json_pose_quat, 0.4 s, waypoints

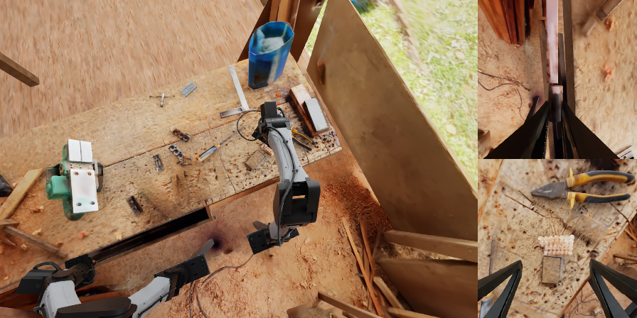R 363 -335 104, 12 -22 -97, -85 -53 2, 98. L 169 514 51, 15 31 -94, 99 -5 15, 20. Camera 141 -98 871, 25 -10 -96, -37 -93 0
{"right": {"position": [0.363, -0.335, 0.104], "rotation": [0.067, 0.868, -0.481, 0.104], "gripper": 0.098}, "left": {"position": [0.169, 0.514, 0.051], "rotation": [0.059, -0.705, -0.687, -0.167], "gripper": 0.020}}

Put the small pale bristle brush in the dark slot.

{"left": {"position": [0.169, 0.511, 0.041], "rotation": [0.059, -0.705, -0.687, -0.166], "gripper": 0.000}}
